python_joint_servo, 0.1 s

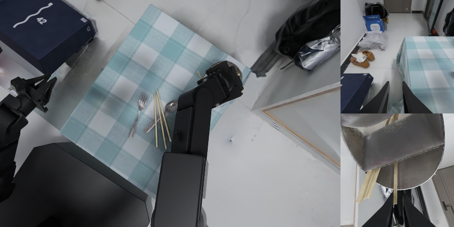R joints -88 14 108 -39 47 48 -17, 738 -248 203, 64 -24 -73, 50 85 16, 13. L joints 3 -5 2 120 6 -1 -54, 443 220 174, 93 -2 -37, -3 -100 0, 19. Camera 486 -180 936, 8 5 -100, 53 -85 0
right.servo_j([-1.544, 0.241, 1.883, -0.679, 0.814, 0.837, -0.289])
right.gripper.move(0.013)
left.servo_j([0.052, -0.082, 0.040, 2.095, 0.105, -0.010, -0.949])
left.gripper.move(0.019)

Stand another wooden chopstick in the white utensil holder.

right.gripper.move(0.018)
left.gripper.move(0.020)
